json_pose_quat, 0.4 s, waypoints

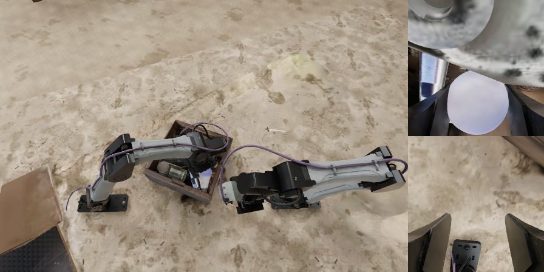R -9 -163 157, -2 48 -88, 98 16 6, 62. L 123 -21 39, 10 2 -99, 53 -85 3, 57. Camera -157 -30 919, 46 0 -89, -1 -100 -1
{"right": {"position": [-0.009, -0.163, 0.157], "rotation": [0.166, -0.620, -0.745, -0.182], "gripper": 0.062}, "left": {"position": [0.123, -0.021, 0.039], "rotation": [0.004, 0.960, 0.276, 0.051], "gripper": 0.057}}

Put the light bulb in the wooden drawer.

{"right": {"position": [-0.009, -0.164, 0.157]}, "left": {"position": [0.125, -0.022, 0.038], "rotation": [0.011, 0.960, 0.276, 0.050], "gripper": 0.045}}
